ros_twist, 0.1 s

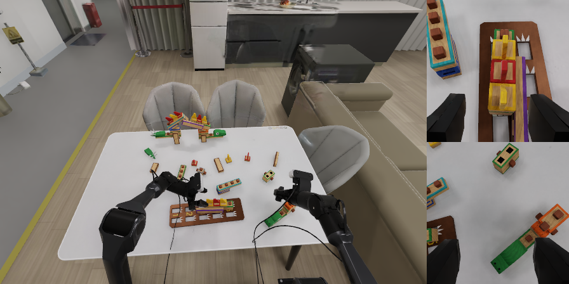R 288 -280 222, 59 7 -81, -16 -97 -20, 60. L 355 42 97, 2 -70 -72, -100 -1 -2, 51. Camera -68 23 907, 69 -3 -72, -5 -100 0

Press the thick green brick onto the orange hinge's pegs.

right_twist: {linear: {x: 0.030, y: 0.069, z: -0.050}, angular: {x: 0.46, y: 0.33, z: -0.26}}
right_gripper: {position: 0.061}
left_twist: {linear: {x: -0.020, y: 0.122, z: 0.086}, angular: {x: 0.27, y: 0.13, z: 0.61}}
left_gripper: {position: 0.052}
